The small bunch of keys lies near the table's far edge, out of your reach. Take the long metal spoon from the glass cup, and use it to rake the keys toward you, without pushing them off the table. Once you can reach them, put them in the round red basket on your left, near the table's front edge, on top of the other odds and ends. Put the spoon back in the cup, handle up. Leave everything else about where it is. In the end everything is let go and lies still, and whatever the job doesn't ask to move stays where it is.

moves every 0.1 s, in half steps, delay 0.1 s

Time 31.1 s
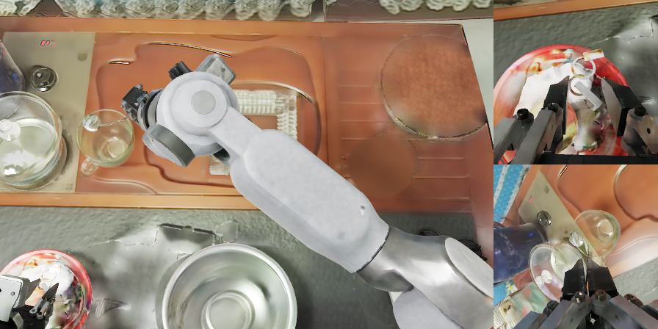C568 R454720359457581540566558453005e558679277 L419755300514577563598500479031e357622247

R504584496e509508491 L498552500
R506598495498502496495e509508491 L496550498
R512588497 L498536496
R506570499 L498524496
R502544498 L500512498
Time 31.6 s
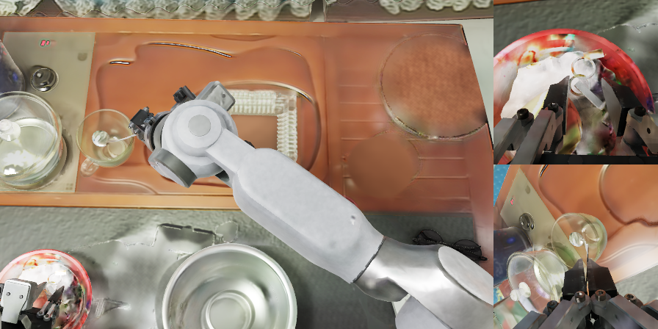C568 R454738359458582540566557452005e559682274 L418764301513576563598500479031e357630249

R502528498 L502506498
R498510500e509490507 L504504498
R498504500e509488509 L504504498
R504500504
R504500504
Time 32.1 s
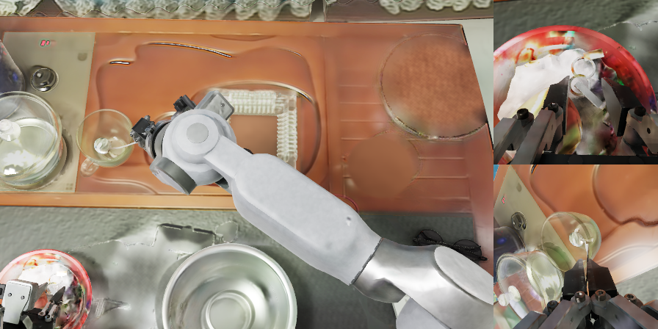C568 R454743358458582539566557452005e559682274 L418765301514576563598500479031e358632249

hold
hold
hold
R502498502500500500531 L500498500500500500518
R502498500500500500531 L500498500500500500518
R500498500500500500526 L500498500500500500516
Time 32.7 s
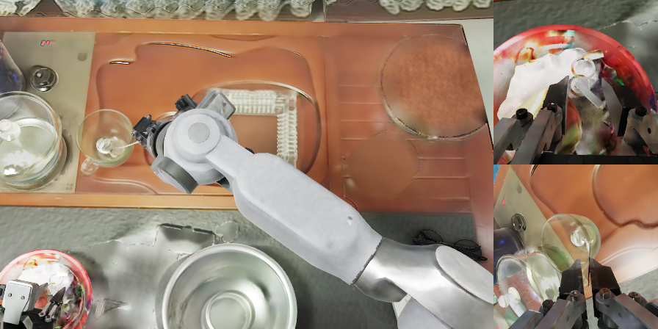C568 R454743358458582540566557452018e559681275 L418765301514577563598500479037e358631249

R500498498500500500509e511486511 L500498500500500500506
R505488493e519482512 L498486496
R513478492 L497474492
R520462482 L498454486
R523448473 L500440482
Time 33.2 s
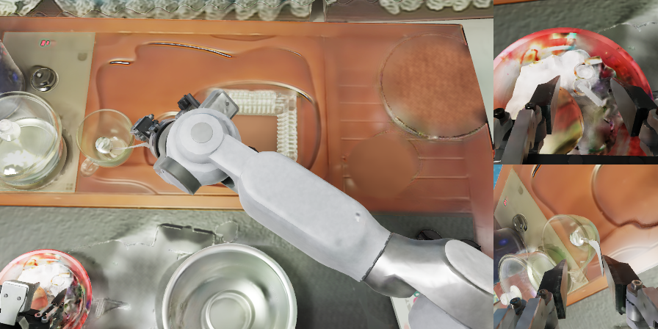C568 R456741358459582540567557452035e562679276 L418763300513577563598500479047e357629248

R525442475 L500438482
R523442475 L502440482
R518458480e535478506 L503456488
R511470487e527478507 L505470491
R506488495 L504486496
